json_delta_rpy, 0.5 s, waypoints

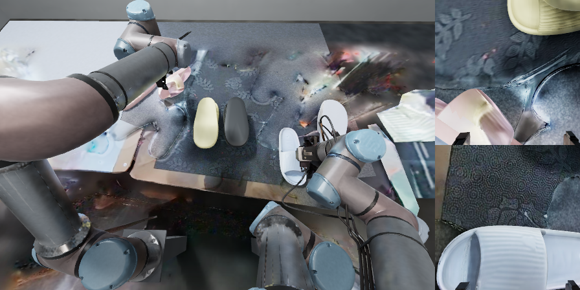R 340 -325 107, 27 0 -96, 96 1 27, 87. L 702 245 144, 7 -2 -100, -99 13 -7, 87. Camera 78 3 764, 44 1 -90, 2 -100 0

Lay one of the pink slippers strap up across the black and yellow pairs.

{"right": {"position": {"x": 0.1, "y": 0.2, "z": -0.2}, "rotation": {"roll": 0.1, "pitch": 0.0, "yaw": -0.1}}, "left": {"position": {"x": -15.9, "y": 184.7, "z": -52.9}, "rotation": {"roll": -3.2, "pitch": 2.8, "yaw": 43.1}}}
